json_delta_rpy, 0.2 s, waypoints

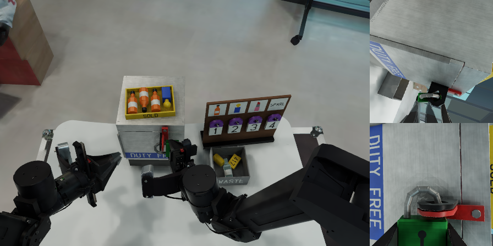R 331 1 158, 88 38 -29, 33 -5 94, 42. L 312 130 166, 68 -68 -26, 34 -2 94, 6. Camera -28 -5 780, 57 -3 -82, -4 -100 1

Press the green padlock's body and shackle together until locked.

{"right": {"position": {"x": -0.5, "y": -0.3, "z": 1.3}, "rotation": {"roll": 10.9, "pitch": 0.7, "yaw": -4.3}, "grip": 0.00}, "left": {"grip": 0.08}}
